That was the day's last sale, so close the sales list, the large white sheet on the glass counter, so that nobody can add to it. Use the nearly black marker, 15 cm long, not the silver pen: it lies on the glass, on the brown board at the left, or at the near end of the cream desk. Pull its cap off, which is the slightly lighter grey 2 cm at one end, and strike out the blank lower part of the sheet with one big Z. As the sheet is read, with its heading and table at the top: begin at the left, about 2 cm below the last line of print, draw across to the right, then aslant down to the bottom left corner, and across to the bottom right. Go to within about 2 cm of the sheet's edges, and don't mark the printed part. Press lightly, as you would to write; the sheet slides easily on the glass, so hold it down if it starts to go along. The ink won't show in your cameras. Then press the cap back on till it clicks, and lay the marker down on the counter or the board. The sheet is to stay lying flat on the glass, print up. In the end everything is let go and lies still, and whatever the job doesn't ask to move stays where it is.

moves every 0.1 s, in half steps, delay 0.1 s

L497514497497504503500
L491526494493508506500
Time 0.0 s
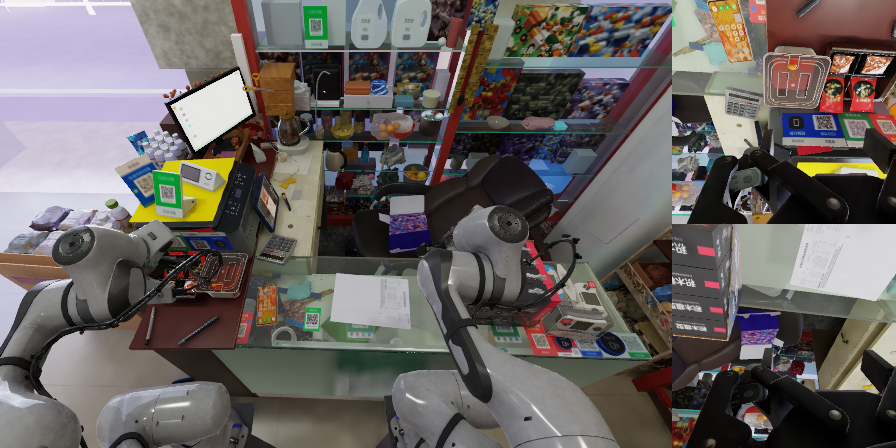C548 R569674372498588547400501494089e561628222 L387675364499588547400501496088e410628216

L480562485483520515491
L470590479475532520491
L457626472464544524483
L451648467456552528491
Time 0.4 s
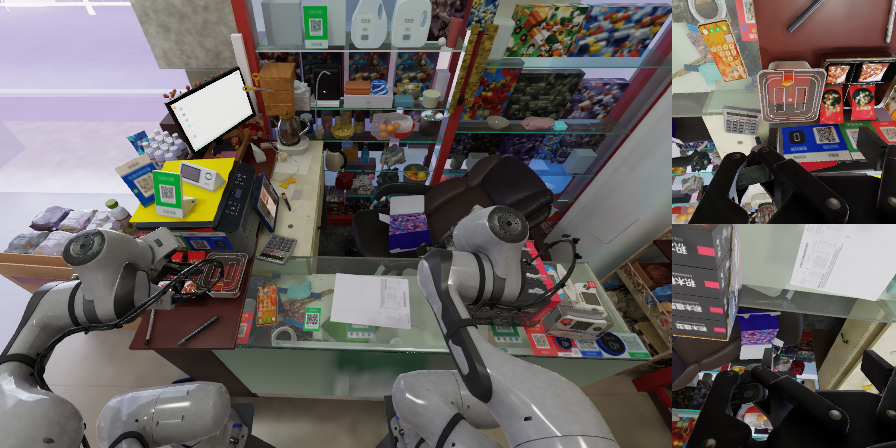C548 R569674372498588547400501494089e561628222 L385684362497591541400494506078e409626218

L449660466453558526483
L447664470451562525491
L448666474451564521482
L448666474448566518487
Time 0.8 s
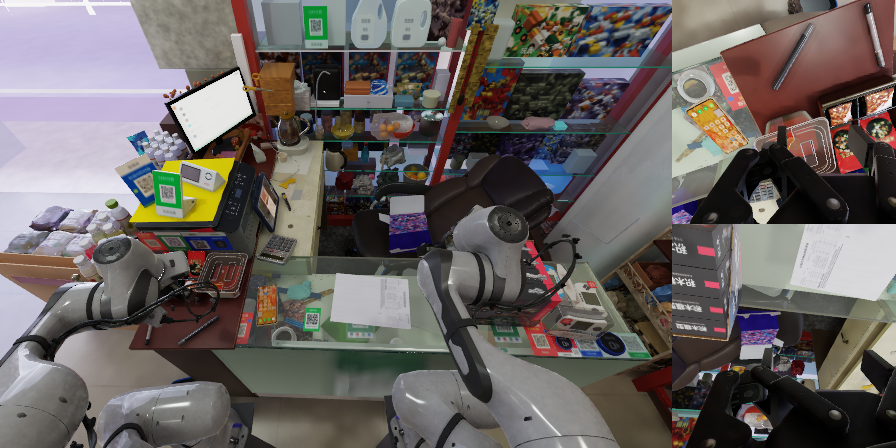C548 R569674372498588547400501494089e561628222 L377707355492598520407486534062e406618228

L449666477447564513482
L450666480449564509490
L456656486457554506487
L460646492462546504500
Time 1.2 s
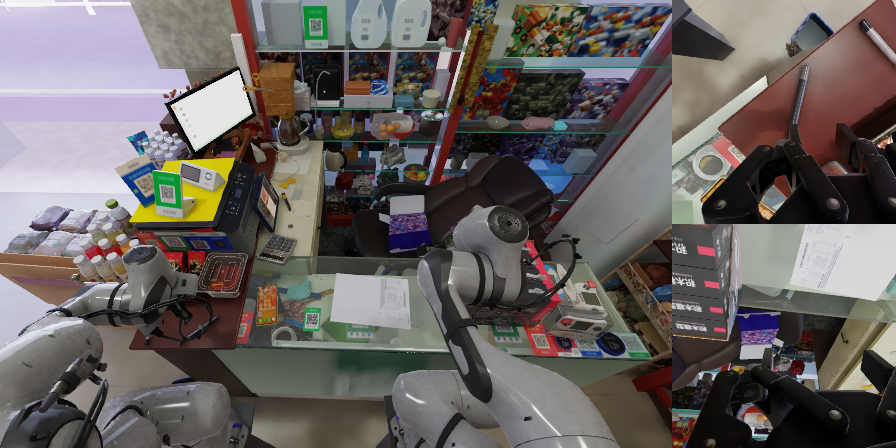C548 R569674372498588547400501494089e561628222 L371731349489599498423492563042e402606249

L467620502472530504500
L474600511483520504500
L479570515490514503500
L485548516495510502500
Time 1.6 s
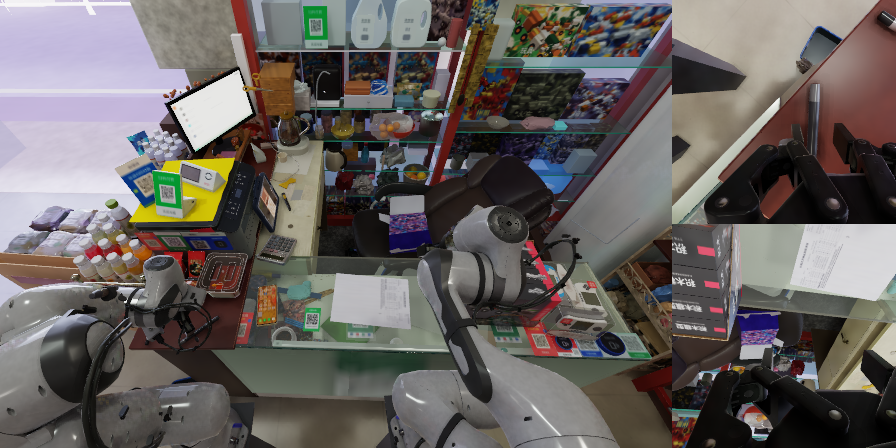C548 R569674372498588547400501494089e561628222 L368750346487598487433501574038e399602274

L487524516497508503500
L489510517499506502500
L490500515
L492498514
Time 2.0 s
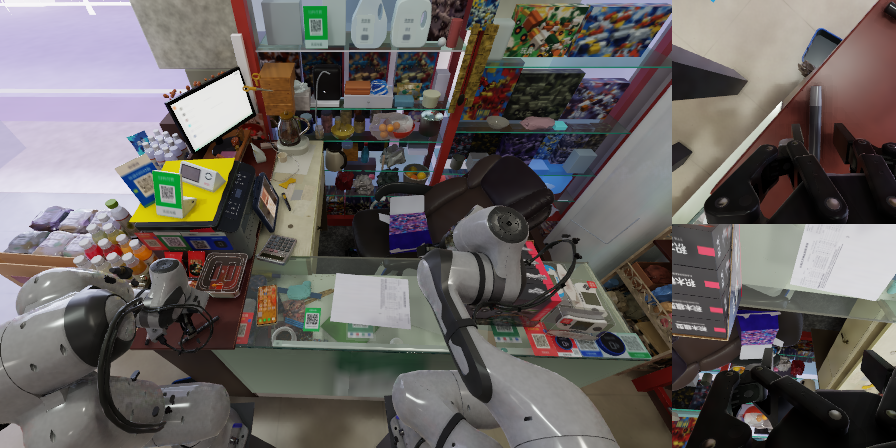C548 R569674372498588547400501494089e561628222 L367754347486598485433502575038e398602282

L493498512
L495498513
L495498511
L497500507
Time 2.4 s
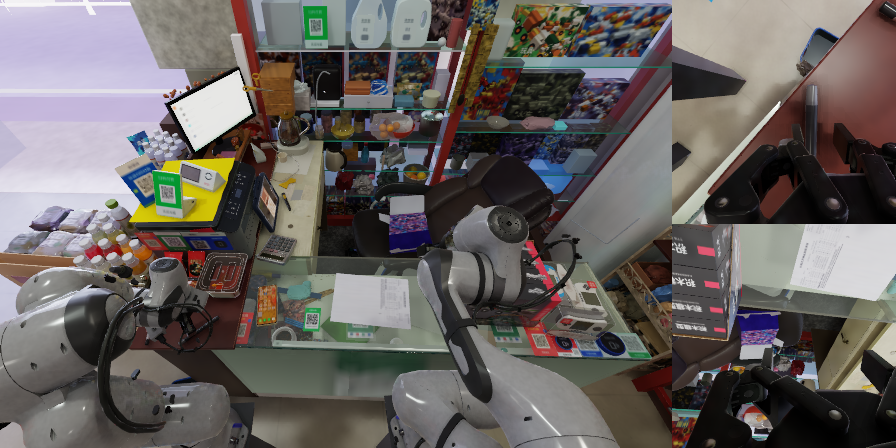C548 R569674372498588547400501494089e561628222 L367753348486598486434501575038e398602283

hold
hold
hold
hold
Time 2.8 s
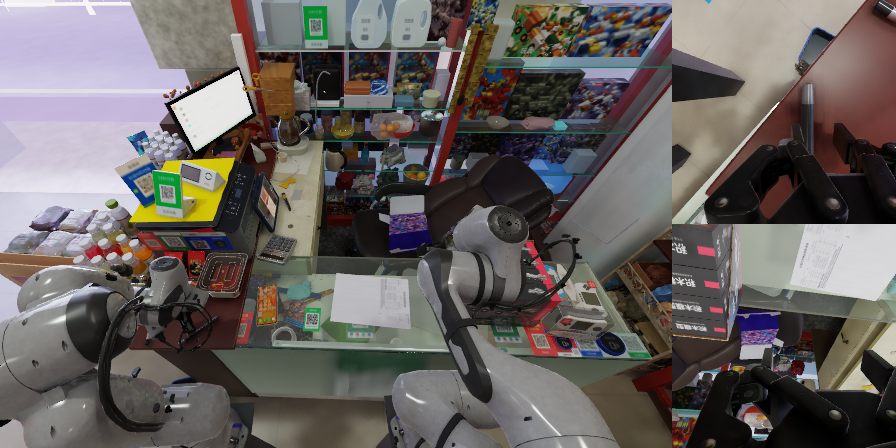C548 R569674372498588547400501494089e561628222 L366754349486598486435501576038e398602283

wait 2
L501504498
L501510498
L503514499
L503520497
L503522497
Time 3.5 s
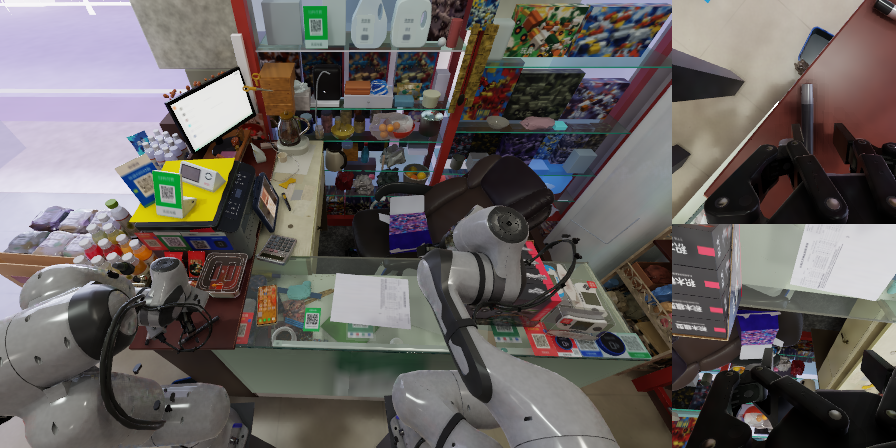C548 R569674372498588547400501494089e561628222 L366755349486598486435501576038e398602285

L504522495
L504522495
L504522495
L503520497
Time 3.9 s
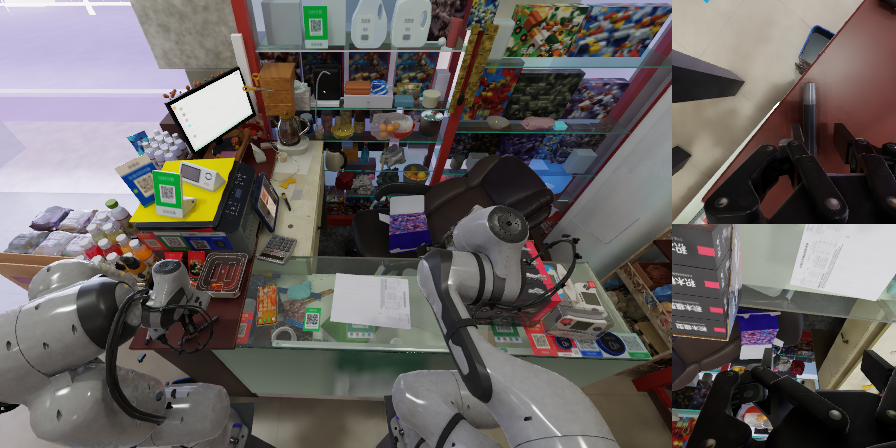C548 R569674372498588547400501494089e561628222 L367758349486598486436502577038e398602289

L503520497
L503520497
L503516497501494503500
L503516497501494503500
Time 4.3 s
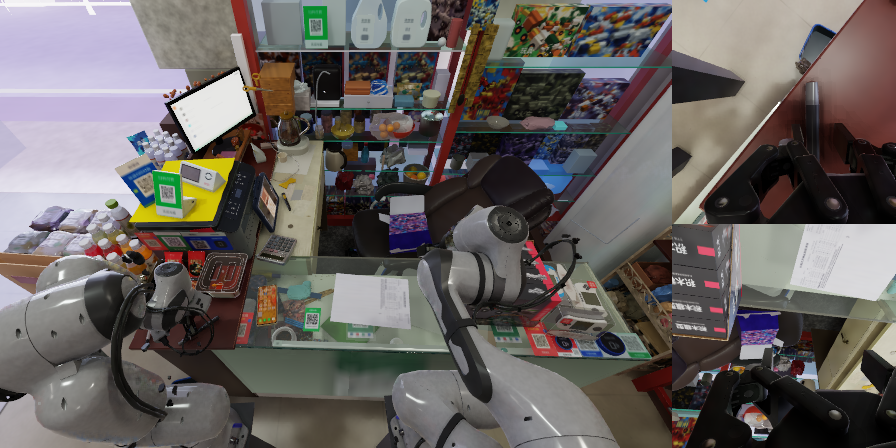C548 R569674372498588547400501494089e561628222 L367760348486598486437502577038e398603292

L503516499501494503500
L503516499500492500500
L503518499500492500500
L501518498500492500500
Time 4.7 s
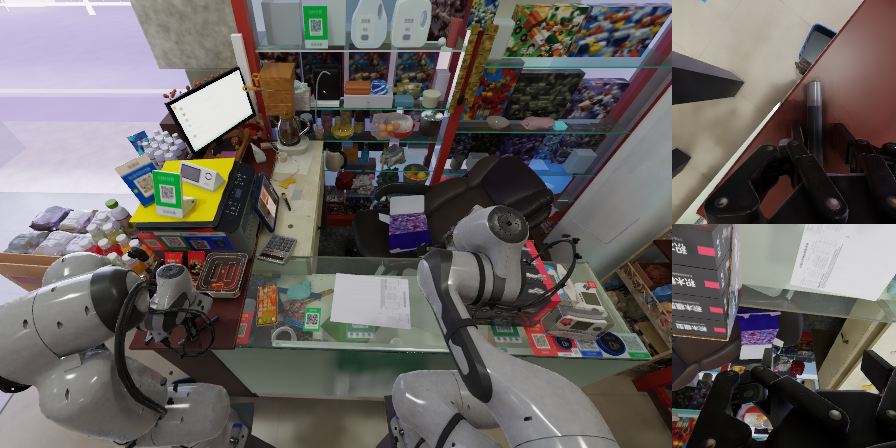C548 R569674372498588547400501494089e561628222 L367762348486598486437502578038e398603294

L503518499502492501500
L500500500500500500500
L500500500
hold
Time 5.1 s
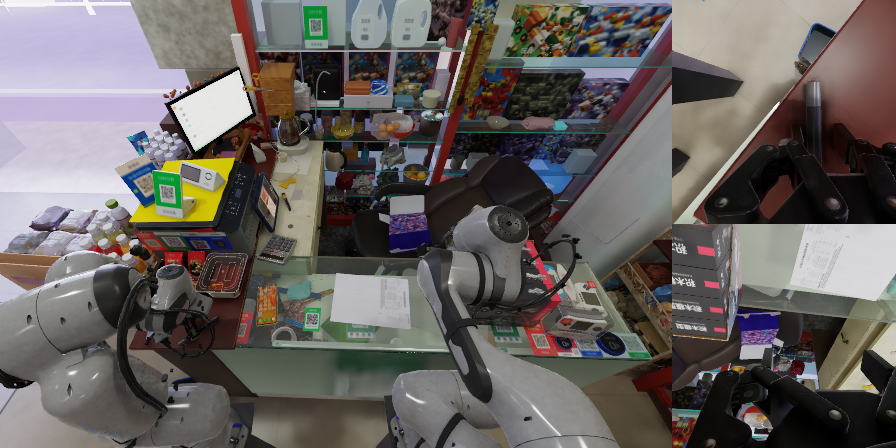C548 R569674372498588547400501494089e561628222 L367763349486598487437501578038e397604295

hold
L501500498500500500462
L501500498500500500462
L501500498500500500465
L502496494498500499475e501498492
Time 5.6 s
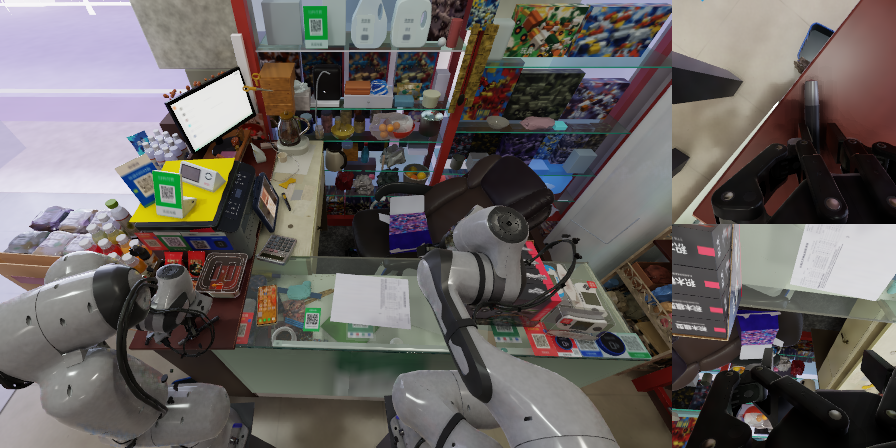C548 R569674372498588547400501494089e561628222 L367762349485598487437501578019e397604295

L502498494498500499486
L502498494498500499486
L502498494498498499486
L502498494
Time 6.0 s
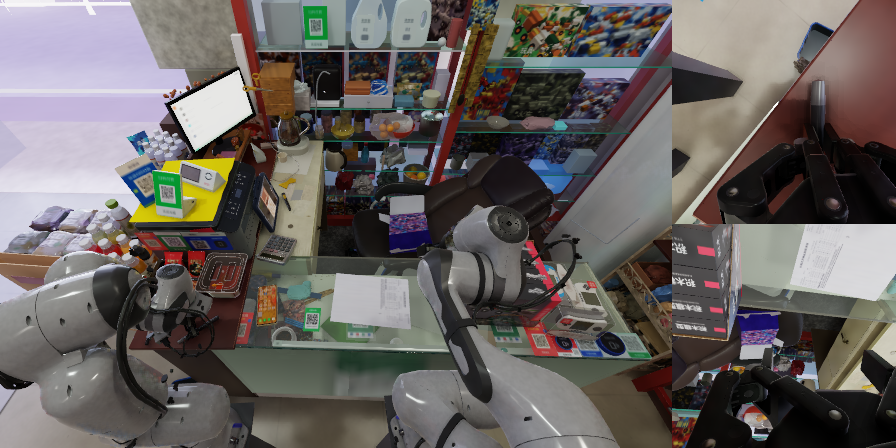C548 R569674372498588547400501494089e561628222 L367762349485598487438501578014e398604295

L502498494
L502498494
L502498494
L502486494
L502476494
L510446497500496500490
L516420504504494500490
L548398509509478499490
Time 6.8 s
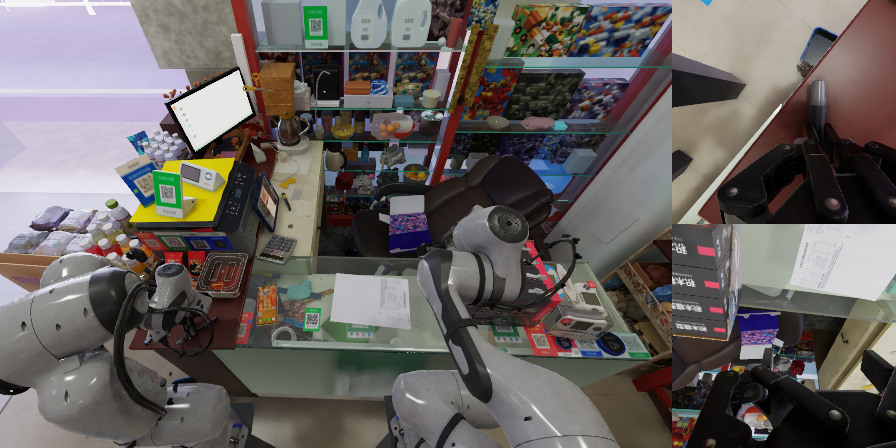C548 R569674372498588547400501494088e561628222 L366760348485598485436503577014e398603291

L578386510512462498490
L624390509516438498490
L657400507520420497490
L676410502520408497490
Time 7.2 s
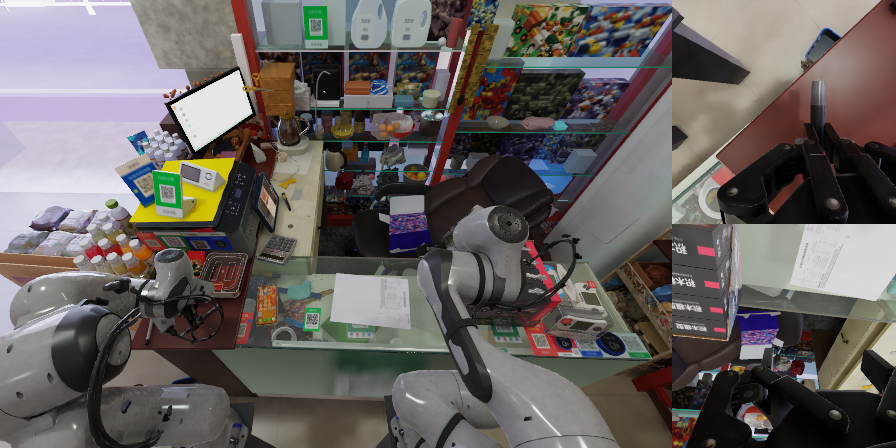C548 R569674372498588547400501494088e561628222 L379744351490598486420500560014e400602273

L681418500518400499490
R495506502500496500500 L678420499516398498490
R490510504498490499500 L674422502514396497490
R467532512496470500493 L669428508512394496490
